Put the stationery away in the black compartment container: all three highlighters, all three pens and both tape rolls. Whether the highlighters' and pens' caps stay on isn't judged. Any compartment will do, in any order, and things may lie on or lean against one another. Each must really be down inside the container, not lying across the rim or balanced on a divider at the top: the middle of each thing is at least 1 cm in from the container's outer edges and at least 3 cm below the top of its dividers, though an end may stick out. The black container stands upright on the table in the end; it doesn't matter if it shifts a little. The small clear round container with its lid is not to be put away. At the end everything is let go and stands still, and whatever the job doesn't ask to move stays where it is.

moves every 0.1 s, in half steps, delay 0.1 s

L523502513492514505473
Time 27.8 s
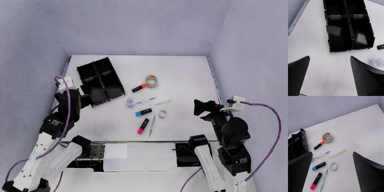C559 R570647337492507599592538505083 L420670352476539589595490530082

L547504524483526511473
L592508542468552521480
L627502555462572525500
L654504556460584526500
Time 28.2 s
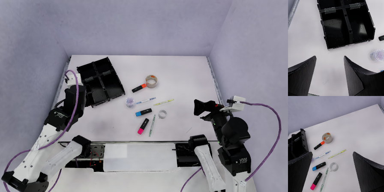C559 R570647337492507599592538505083 L428674356485549586598500517055

L667514550459590529500
L672528533462594525500
L671534524463594524500
L666538508467592519500
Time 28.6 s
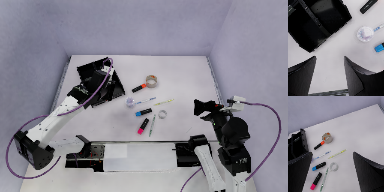C559 R570647337492507599592538505083 L453681366510571570595514472055

L666542501468590516500
L664556488468588514500
L659562479469586511500
L648570467469582508500
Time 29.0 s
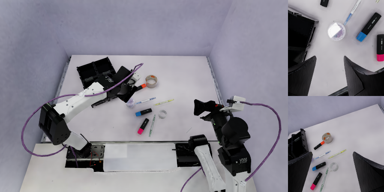C559 R570647337492507599592538505083 L478693367526585545572514432055

L643574459470580505500
L615576460477564501500
L590576465482552498500
L557560477491534494500
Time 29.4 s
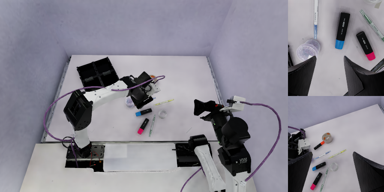C559 R570647337492507599592538505083 L497709362531593519544503410055

L541544492498522489500
L527522497501514490500
L518510498500508493500
L516500499500506493500
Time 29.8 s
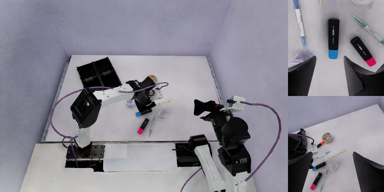C559 R570647337492507599592538505083 L502717361534593513535500406055

L512498497498506494500
L511498495499506496500
L508498495498504497500
L507500496
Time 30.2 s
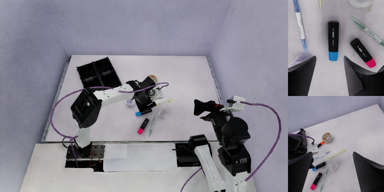C559 R570648337492507599592538505083 L503717361535593513534500406055

L504500495
L505500497
hold
hold
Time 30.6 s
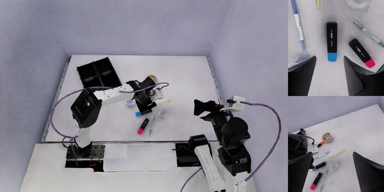C559 R570648337492507599592538505083 L503717360536592512533499406055

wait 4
L498504501
L498510501
L498516501
L494522499
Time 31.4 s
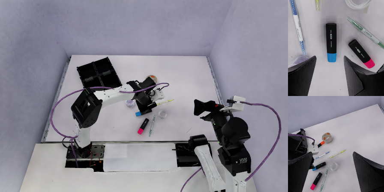C559 R570648337492507599592538505083 L504717360537592512532499405055

L493526497
L493526497
L494524499500498500500
L494524499
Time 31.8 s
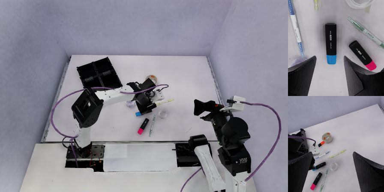C559 R570648337492507599592538505083 L504720360537592512532499405055

L494522499
L496522501
L496522501500496500500
L496524501
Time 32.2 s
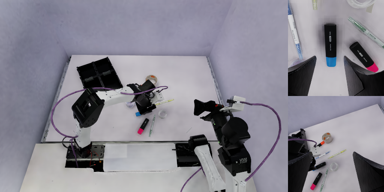C559 R570648337492507599592538505083 L503723360537592512532499405055

L496524501
L496524501
L496524501
L494524499
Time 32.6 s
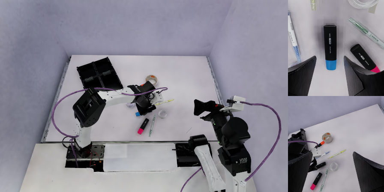C559 R570648337492507599592538505083 L504726360537592512532499405055

L496524501
L494522499
L496524501
L494524499
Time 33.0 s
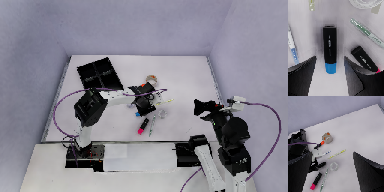C559 R570648337492507599592538505083 L504728360537592512532499405055

L494522499
L494522499
L494520499
L496522501
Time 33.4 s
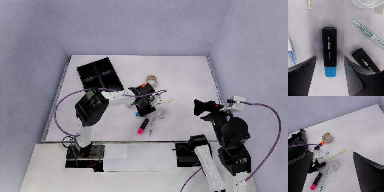C559 R570648337492507599592538505083 L504731360537592512532499405055

L493522500
L493522500
L500500500500500500500
hold
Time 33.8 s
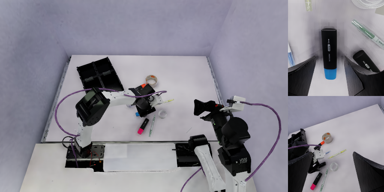C559 R570648337492507599592538505083 L504732360537592512532499405055

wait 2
L500500500500500500460
L500500500500500500460
L498500501500500500460
L498500501500500500475
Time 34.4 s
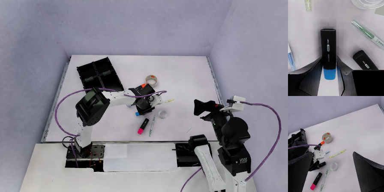C559 R570648337492507599592538505083 L504732360537592512532499405026

L500500500500500500475
L498500501500500500475
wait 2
L500472500
L497442499
L480400513498490501490
L468358531500478500490
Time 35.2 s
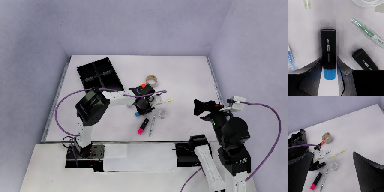C559 R570648337492507599592538505083 L503731359536593511532498405026

L438352558497448499490
L404366583492418503490
L375402590486394507490
L367430585482384512490
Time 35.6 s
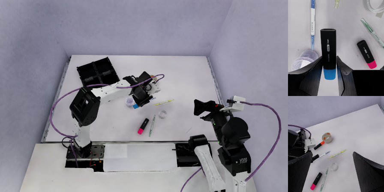C559 R570648337492507599592538505083 L497714369534592517552496415026

L372444575482380512490
L378450573483380511490
L379462575483378511490
L373472576483376511490
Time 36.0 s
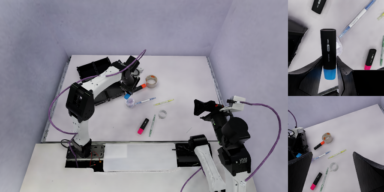C559 R570648337492507599592538505083 L480705382520595525589493455026

L368476580486374512490
L365476582488374510490
L364482580491392511490
L364486577492410510490
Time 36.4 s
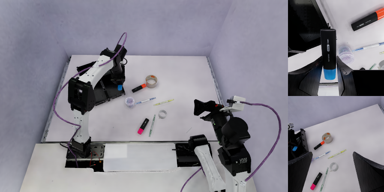C559 R570648337492507599592538505083 L463702397503597526599494512026

L386516556492436510490
L409538540494456509490
L447566514496474508490
L473582503498486508490
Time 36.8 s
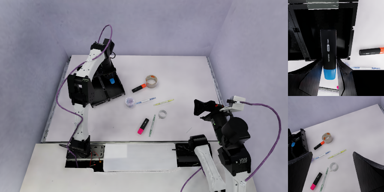C559 R570648337492507599592538505083 L448705407494597522591497542026

L487594499500492507490
L493584504506494506490
L497560517512496504490
L497546517512496504490
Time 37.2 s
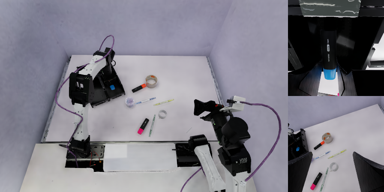C559 R570648337492507599592538505083 L446721404492598516590500544026

L496520519512496504490
L494506516511496505490
L492498510506494506514
L489498502504494507510
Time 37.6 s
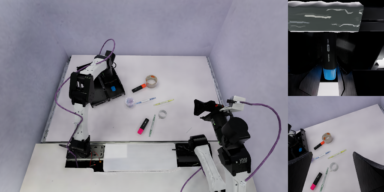C559 R570648337492507599592538505083 L447726406493598520590497544026

L489498498502494506509
L489498498502496506500
L491494497502496506500
L493494497
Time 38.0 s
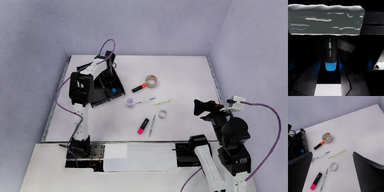C559 R570648337492507599592538505083 L446727406492597521589498545035

L496492498
L500490500
L501488502
L503490501
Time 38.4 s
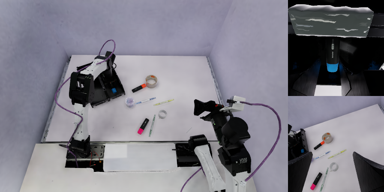C559 R570648337492507599592538505083 L445727406489597520589500546035

L503490501
L503490501
L500490500
L500490500
L500494500
hold
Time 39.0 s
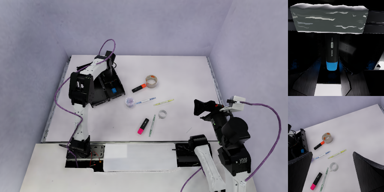C559 R570648337492507599592538505083 L446726406489597521589500546035

hold
L499504498
L499504498
L499504498
L499504498
L499504498
L499504498
L499504498
L501504497
L501504497
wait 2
L502472499
L502442499
L511394502500504500500
L522352507503506498500
